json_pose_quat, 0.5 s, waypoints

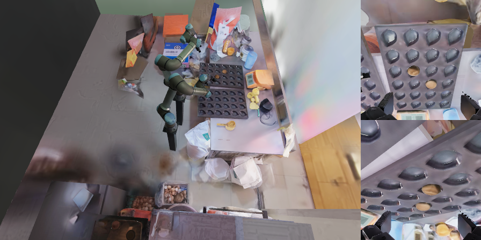R 363 451 193, 36 67 -65, -88 47 0, 88. L 153 648 412, 50 5 -86, -9 100 0, 88. Camera 302 -1030 1828, -10 45 -89, 97 23 0
{"right": {"position": [0.363, 0.451, 0.193], "rotation": [0.360, -0.467, 0.779, 0.214], "gripper": 0.088}, "left": {"position": [0.153, 0.648, 0.412], "rotation": [0.260, -0.044, 0.965, 0.014], "gripper": 0.088}}

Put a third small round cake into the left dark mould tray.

{"right": {"position": [0.381, 0.263, 0.246], "rotation": [0.382, -0.389, 0.819, 0.179]}, "left": {"gripper": 0.087}}
